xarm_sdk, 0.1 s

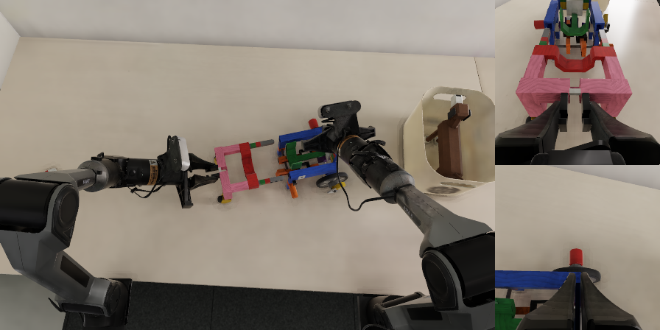R 399 -169 125, 67 18 -72, 27 -96 1, 4. L 285 101 95, 23 -83 -52, -96 -27 0, 28. Camera -3 0 878, 37 2 -93, 6 -100 0
right.set_servo_cartesian([398.6, -168.6, 125.1, 179.1, -44.1, 16.0])
right.set_gripper_position(35)
left.set_servo_cartesian([284.5, 100.5, 94.7, 179.7, -59.0, -74.1])
left.set_gripper_position(250)

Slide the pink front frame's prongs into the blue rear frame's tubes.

right.set_servo_cartesian([398.5, -168.6, 125.0, 179.1, -44.1, 16.0])
right.set_gripper_position(0)
left.set_servo_cartesian([286.9, 95.4, 91.7, 179.4, -59.9, -74.3])
left.set_gripper_position(0)
